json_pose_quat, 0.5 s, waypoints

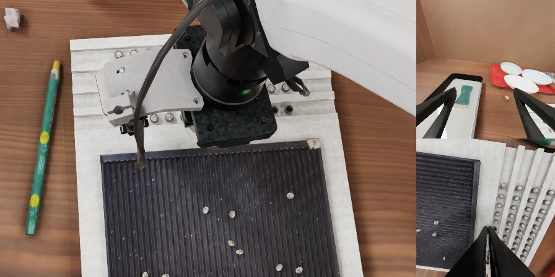R 261 -35 35, -6 14 -99, 97 24 -2, 5. L 243 265 178, 100 5 -9, 6 -99 11, 95. Camera 4 8 730, 33 -7 -94, 1 -100 7
{"right": {"position": [0.261, -0.035, 0.035], "rotation": [0.068, -0.617, -0.783, -0.039], "gripper": 0.005}, "left": {"position": [0.243, 0.265, 0.178], "rotation": [0.023, 0.735, 0.059, 0.675], "gripper": 0.095}}

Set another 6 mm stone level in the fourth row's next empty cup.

{"right": {"position": [0.269, -0.029, 0.037], "rotation": [0.057, -0.621, -0.780, -0.047], "gripper": 0.001}, "left": {"rotation": [0.023, 0.734, 0.059, 0.676]}}
